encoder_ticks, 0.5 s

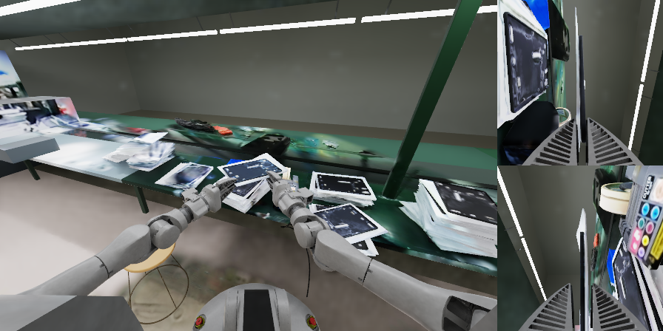R joints -67 -34 -49 -100 128 29 5, 457 -63 203, 96 29 0, 0 0 -100, 23. L joints 74 46 33 -93 -133 11 -11, 416 89 200, 81 -59 0, 0 1 100, 10. Base. Camera -243 25 614, 89 0 -45, 0 -100 -1
1281,1657,1493,910,3500,2375,2107,23,2884,2569,2418,988,533,2174,1924,10,0,0,2048

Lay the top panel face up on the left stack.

1195,1582,1518,795,3495,2404,2111,26,2882,2558,2416,1017,534,2153,1914,0,0,0,2048
